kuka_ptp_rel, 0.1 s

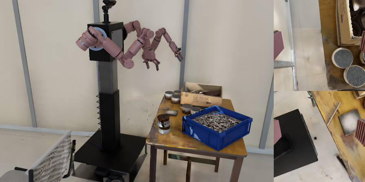R joints -43 111 79 -93 14 119 -24, 389 4 348, 13 34 -93, 94 -35 1, 81. L joints -110 -87 95 -132 -2 115 -23, 551 442 336, 58 0 -82, -1 -100 0, 81. Torso joints 270. Base. Camera 862 -1830 856, -30 89 -34, 95 32 0

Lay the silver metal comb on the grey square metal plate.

SET_base({forward 4.6, left 0.9, turn_left 0.00})
